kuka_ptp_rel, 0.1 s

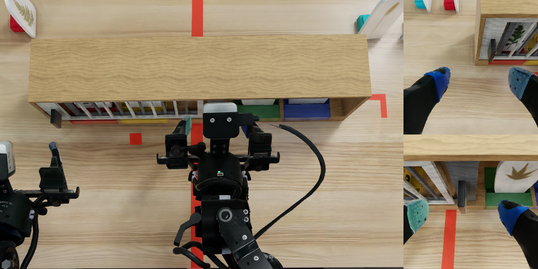R joints -6 -2 -30 83 2 -29 -23, 311 -37 92, 79 2 -61, 1 -100 -1, 74. L joints 31 -29 1 105 -28 8 15, 265 228 128, 83 0 -56, 1 -100 0, 63. Camera 135 -14 822, 21 0 -98, -1 -100 0

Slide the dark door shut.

R: PTP_REL {A1 -0.06, A2 0.02, A3 -0.13, A4 -0.15, A5 -0.27, A6 -0.08, A7 0.27}
R: GRIP(70.9)
L: GRIP(64.1)
